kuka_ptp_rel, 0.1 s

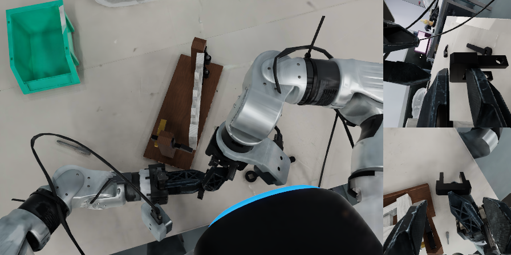R joints -80 -45 60 -13 -6 -68 72, 159 -12 134, -21 33 -92, -71 59 37, 56. L joints -56 64 -83 0 37 -55 27, 155 9 96, -19 -97 -14, -29 20 -94, 14. Camera 91 48 675, 27 -8 -96, -30 -95 0

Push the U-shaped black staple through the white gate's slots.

R: PTP_REL {A1 0.81, A2 0.91, A3 -0.06, A4 -0.24, A5 -1.35, A6 0.62, A7 -0.08}
R: GRIP(56.6)
L: GRIP(0.0)
